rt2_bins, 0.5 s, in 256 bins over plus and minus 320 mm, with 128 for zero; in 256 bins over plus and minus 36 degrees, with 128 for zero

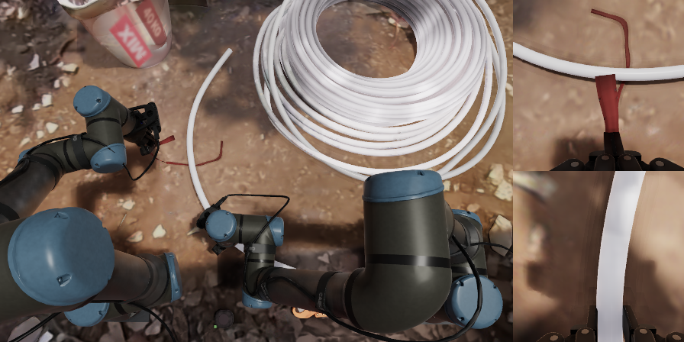R 161 138 37, -1 0 -100, 74 -67 -1, 24. L 448 379 180, 4 -18 -98, -96 -27 1, 1. Camera 77 43 1131, 28 1 -96, 1 -100 -1

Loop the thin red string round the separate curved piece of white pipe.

0 128 128 128 128 128 128 255 132 62 85 159 136 130 255
